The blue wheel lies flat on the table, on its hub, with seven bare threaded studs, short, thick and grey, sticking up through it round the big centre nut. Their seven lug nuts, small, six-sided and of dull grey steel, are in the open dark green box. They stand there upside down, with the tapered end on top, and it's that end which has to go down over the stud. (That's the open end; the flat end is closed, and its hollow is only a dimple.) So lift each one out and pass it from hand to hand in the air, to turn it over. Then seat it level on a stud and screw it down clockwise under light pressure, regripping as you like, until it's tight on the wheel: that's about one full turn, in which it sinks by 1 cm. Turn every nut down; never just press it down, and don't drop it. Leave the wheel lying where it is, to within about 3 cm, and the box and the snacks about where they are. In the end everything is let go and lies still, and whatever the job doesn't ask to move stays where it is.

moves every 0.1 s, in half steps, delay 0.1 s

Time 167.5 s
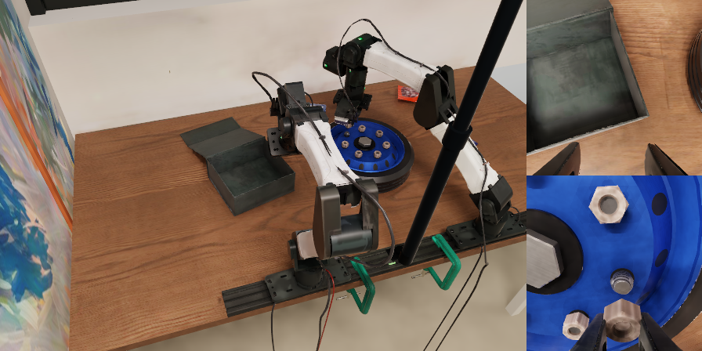C545 R570704505502600498407503537020 L516681452489578561598500519038

hold
hold
hold
hold
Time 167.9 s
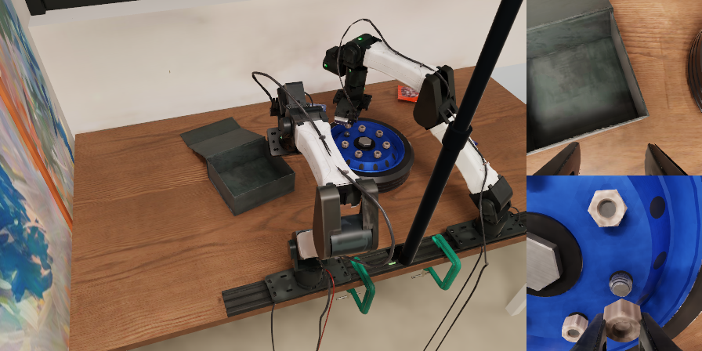C545 R569704504501600498407502537020 L516681452489578561598500519038

R503512500
R504526498
R509534494
R510516492
R507506493
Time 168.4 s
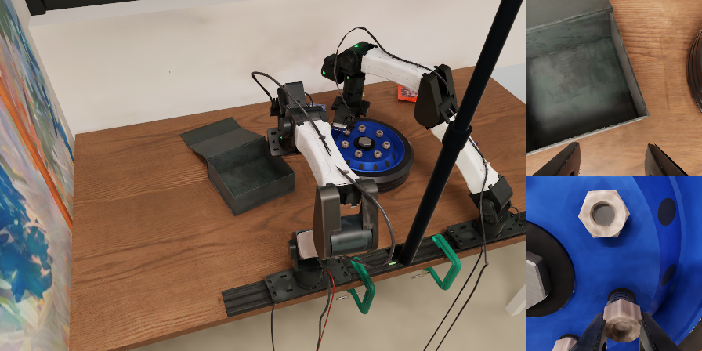C545 R569710504502600497407503537020 L516681452489578561598500519038

R507512493
R509516491
R510520490
R510520490
